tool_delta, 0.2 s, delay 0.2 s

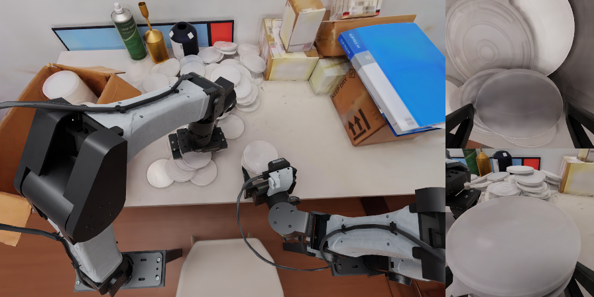R 102 529 179, -30 26 92, 95 0 31, 88. L -72 556 230, -17 98 -6, 94 18 29, 97. Camera 590, 1 92 40, 100 -1 0

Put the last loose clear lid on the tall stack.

R500500500500500500488 L500500500500500500493
